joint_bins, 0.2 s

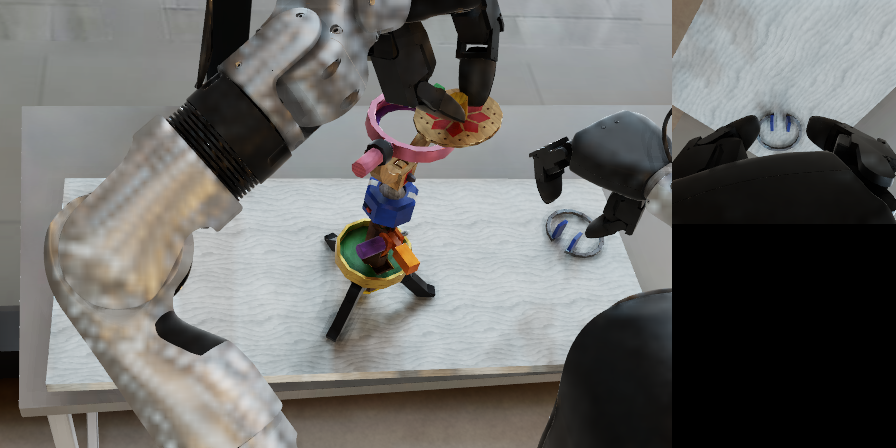R joints -61 -59 67 28 -12 -11 2, 392 -176 133, -1 8 -100, 75 66 5, 41, tips -22 74 125, -21 123 117, -53 60 56. L joints -107 59 -63 6 -39 32 -41, 289 23 372, -29 -40 -87, 73 -68 8, 12, tips 1 73 125, 0 91 128, 42 40 58. Camera -135 202 780, 61 -16 -78, -8 -99 14

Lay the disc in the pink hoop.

132 140 133 144 120 128 120 99 128 128 128 128 128 128 128 128 128 121 98 113 178 153 96 107 0 128 128 128 128 128 128 128 128 128
